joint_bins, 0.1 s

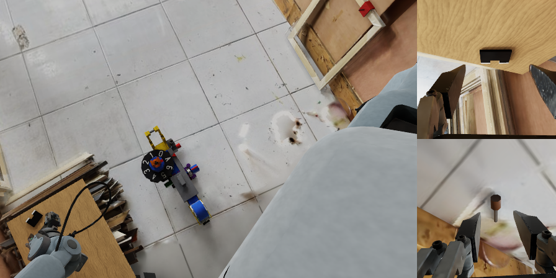R joints -84 12 -42 99 -26 -41 -7, -17 -538 54, 10 -37 -92, 95 32 -2, 37. L joints -20 -59 118 -82 44 23 27, 577 283 135, 63 8 -77, -10 99 2, 65. Camera 124 44 1181, 19 -26 -95, -80 -60 0

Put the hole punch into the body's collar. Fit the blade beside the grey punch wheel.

130 128 126 127 129 128 128 89 128 128 128 128 128 128 128 164
